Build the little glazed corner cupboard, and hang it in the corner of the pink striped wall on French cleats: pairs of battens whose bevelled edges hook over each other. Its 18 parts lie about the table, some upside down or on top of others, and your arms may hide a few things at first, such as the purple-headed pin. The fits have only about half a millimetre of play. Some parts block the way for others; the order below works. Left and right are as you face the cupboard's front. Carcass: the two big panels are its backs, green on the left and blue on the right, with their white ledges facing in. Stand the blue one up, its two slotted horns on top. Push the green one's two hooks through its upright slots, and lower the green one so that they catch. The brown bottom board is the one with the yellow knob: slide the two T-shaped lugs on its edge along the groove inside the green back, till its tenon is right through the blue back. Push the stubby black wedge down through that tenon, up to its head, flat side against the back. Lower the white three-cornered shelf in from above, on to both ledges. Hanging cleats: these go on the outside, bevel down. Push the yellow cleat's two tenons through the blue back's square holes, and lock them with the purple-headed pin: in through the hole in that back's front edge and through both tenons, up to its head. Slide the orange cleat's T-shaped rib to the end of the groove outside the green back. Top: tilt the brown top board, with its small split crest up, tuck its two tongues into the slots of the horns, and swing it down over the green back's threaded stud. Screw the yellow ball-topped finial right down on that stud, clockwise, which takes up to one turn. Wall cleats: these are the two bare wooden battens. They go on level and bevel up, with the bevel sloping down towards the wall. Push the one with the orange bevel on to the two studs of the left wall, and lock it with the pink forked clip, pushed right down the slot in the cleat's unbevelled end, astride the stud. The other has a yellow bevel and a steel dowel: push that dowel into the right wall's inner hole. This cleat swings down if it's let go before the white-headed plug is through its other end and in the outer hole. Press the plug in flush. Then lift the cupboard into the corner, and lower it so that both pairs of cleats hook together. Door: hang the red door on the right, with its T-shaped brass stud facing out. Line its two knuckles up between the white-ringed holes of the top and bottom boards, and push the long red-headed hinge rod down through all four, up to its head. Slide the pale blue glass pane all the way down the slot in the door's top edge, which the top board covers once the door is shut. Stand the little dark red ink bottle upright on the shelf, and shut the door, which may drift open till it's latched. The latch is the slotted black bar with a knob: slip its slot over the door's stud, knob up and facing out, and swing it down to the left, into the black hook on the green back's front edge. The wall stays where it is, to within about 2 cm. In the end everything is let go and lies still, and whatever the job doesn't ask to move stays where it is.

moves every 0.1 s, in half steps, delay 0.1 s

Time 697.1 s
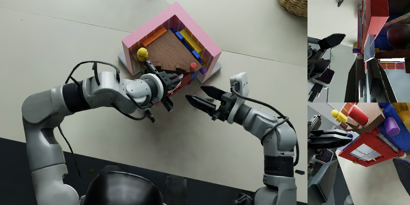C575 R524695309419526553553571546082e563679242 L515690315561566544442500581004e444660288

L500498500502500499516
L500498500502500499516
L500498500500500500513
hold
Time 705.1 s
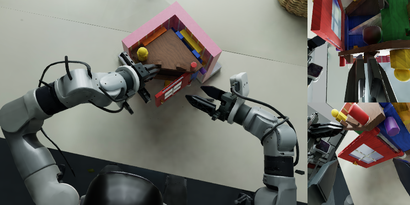C575 R524695309419526553553571546082e563679242 L503686320560563549440495580004e435658284

L529508473490508501500
L532508472491508503500
L526516478489508504500
L523522481489510506500
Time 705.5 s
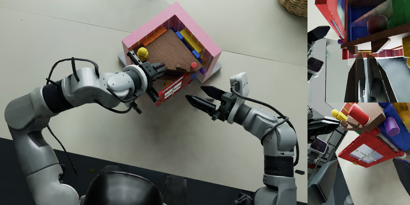C575 R524695309419526553553571546082e563679242 L507683320560562550439496579004e438658285

L519526487489510506500
L518526485489510506500
L517524488491510505500
L517524488491510505500
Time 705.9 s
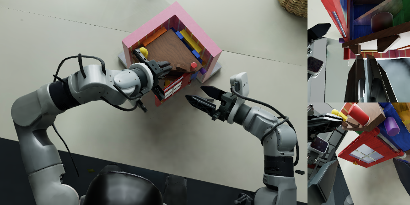C575 R524695309419526553553571546082e563679242 L510684321561563549439498579004e441657286

L511524483492510507500
L508522480492510507500
L507522476491510505500
L506524475491510505500
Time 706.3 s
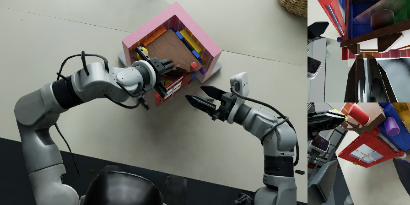C575 R524695309419526553553571546082e563679242 L511684322560563549438497579004e442657287

L506524475491510505500
L506524475491510505500
L503520480491508505500
L502514487493506505500
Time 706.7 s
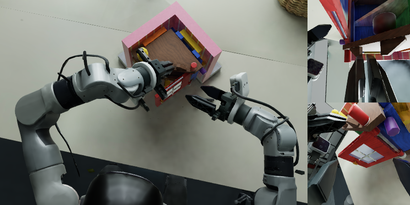C575 R524695309419526553553571546082e563679242 L511685321560565546441498580004e443657287

L502508493
L501502496
hold
hold
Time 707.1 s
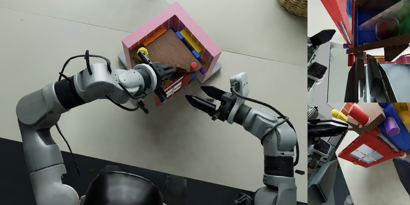C575 R524695309419526553553571546082e563679242 L511687320560567544442498582004e443658287

hold
hold
L503498503
L508500504
L510500505
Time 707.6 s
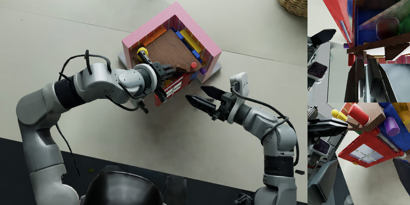C575 R524695309419526553553571546082e563679242 L512686320560567544442499582004e443657287

L509500507
L507500508
L507500508
L506500506
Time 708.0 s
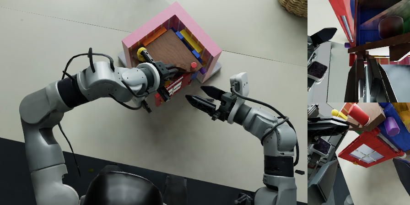C575 R524695309419526553553571546082e563679242 L513687320561567543442500582004e445657287

L505500507
L504500505
L502498506
L504498505
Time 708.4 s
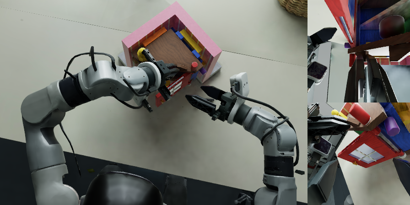C575 R524695309419526553553571546083e563679242 L514687320561567542443500582004e445657288

L503498503
L503498503
L503498503
L503498503
hold
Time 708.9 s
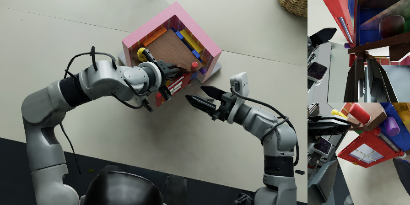C575 R524695309419526553553571546083e563679242 L514687320560567542443499582005e445657288

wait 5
L488494491
L477490483
L472490474
L481494477
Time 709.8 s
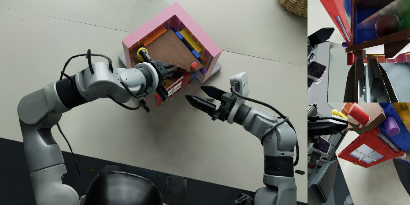C575 R524695309419526553553571546083e563679242 L511686320560566545441497581005e443657287

L479486471496504501500
L470474468
L474478473
L490490478
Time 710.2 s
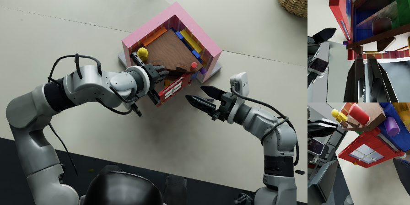C575 R524695309419526553553571546083e563679242 L506682316559566545442497581005e439655285

L498500488
L497498492
L496500495
L497500497
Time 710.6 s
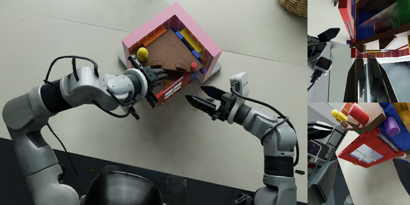C575 R524695309419526553553571546083e563679242 L506682315560567544442497582005e438655285

hold
hold
hold
hold
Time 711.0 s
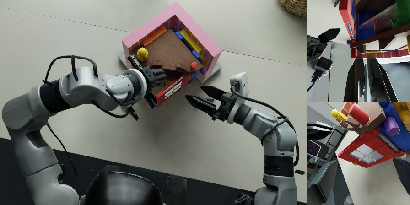C575 R524695309419526553553571546083e563679242 L506682315560567544443498582005e437655285

hold
R498500501513500493460 L492496494487492492540
R498500501525498487460 L483492489474486486540
R497498499538498480460 L478490486465482480540
R500492500541498479460 L479492484464482481540
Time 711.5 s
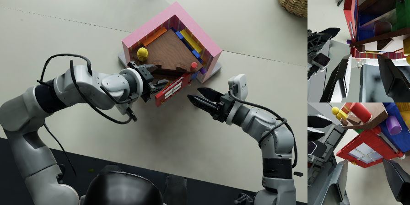C575 R524695308420525554556564553038e564680239 L503681314561568540438510578049e435655284

R501492497541498479462 L478496486462482482533
R503490497541498479477 L480496486461480480518
R506492494541498479500 L481498490461480480505
R506492494543498478500 L481500490461480480500
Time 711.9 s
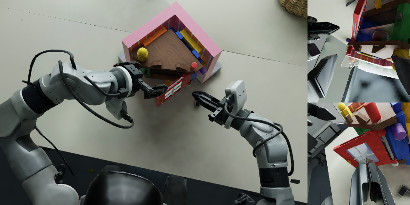C575 R524695307422521559561544566000e564682235 L499680312564569533431533565081e431655281

R507492495543498478500 L484502491461482480500
R505490496541498477500 L483504493461480480500
R502492495541498479500 L485506495461480480500
R500494494541496479500 L483508495462480482500
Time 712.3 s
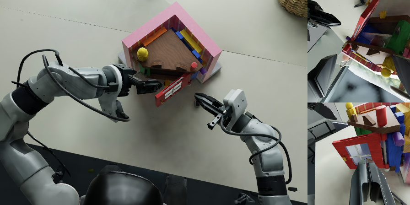C575 R525695306423517562564523573000e564684231 L496680311568568527430551549082e427656279

R499494496541498479500 L484510497462480482500
R497494499541498477500 L485512499462480482500
R496496499541498477500 L485514501461480480500
R492496501541498479500 L487514500461480480500
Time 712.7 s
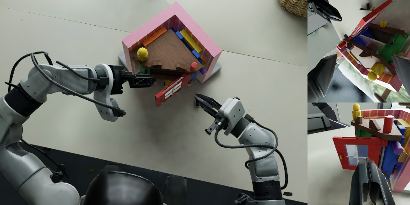C575 R525694306424510564564494576000e562688229 L493681311573565520432569525082e424658277

R491500503539498480500 L487514500461480480500
R485502505537498478500 L488514502461482480500
R480504509537496478500 L488516502459482480500
R475502513537496478500 L489516504459482480500
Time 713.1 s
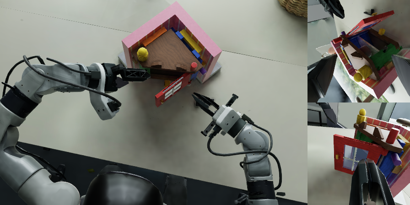C575 R523693307424504565562473574000e560691229 L491683311578561516438578504082e422660275

R468502518537498478500 L489516504461480480500
R464504519535498479500 L489516506461480480500
R472504512523498486500 L489516506461480480500
R487506505510498492500 L489518506461480480500
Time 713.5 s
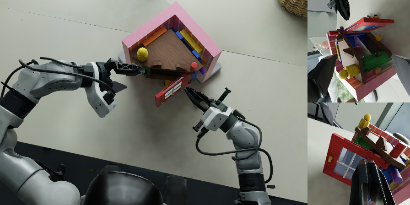C575 R519693310424499565557451566000e556694233 L489686312583555512448583479082e421662274

R495506498 L489518506461480480500
R495502498 L490518508461480480500
R493502498 L491518510461480480500
R493502498 L491520510461480480500
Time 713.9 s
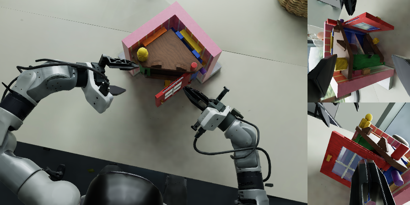C575 R518693311424499565556449565000e556695234 L487689314587548512461581456082e420664273

R495500498 L490520508460480478500
L490520508461480480500
L491520510461480480500
L491520510461480480500
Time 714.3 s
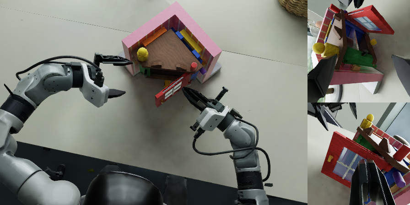C575 R517693310423499564555448565000e556695234 L485692315591540513477572435082e420667273

L489522510459480480500
L489520510459480480500
L489520510461480480500
L488520508461480480500
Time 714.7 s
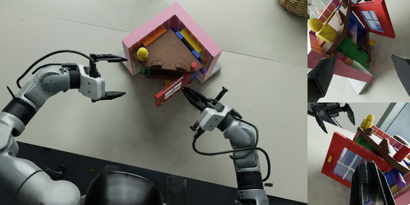C575 R517693310423499564555448565000e556695234 L483696318593533516494558418082e419670272

L488520508461482480500
L488520508461482480500
L486520509459480480500
L486520507461480480500
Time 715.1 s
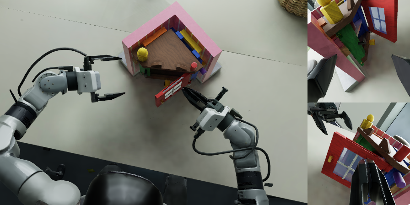C575 R517693310423499564555448565000e556695234 L480699320594526522512536407082e419673271

L491514503472488487500
L492512501476490487500
L492514501475488490500
L492514501474488488500
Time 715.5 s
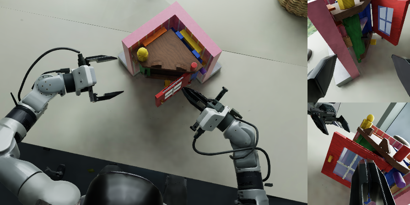C575 R517693310423499564555448565000e556695234 L479701321594522526521522405082e419674270

L492512501472488487500
L488512502472488487500
L489512500473488488500
L495506498484494491500
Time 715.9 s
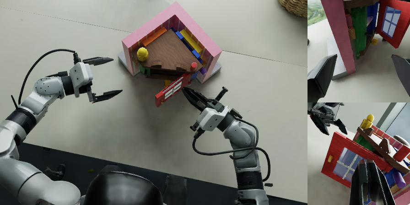C575 R517693310423499564555448565000e556695234 L477703322593519530530506405082e418675269

L499504496492498496500
hold
hold
hold
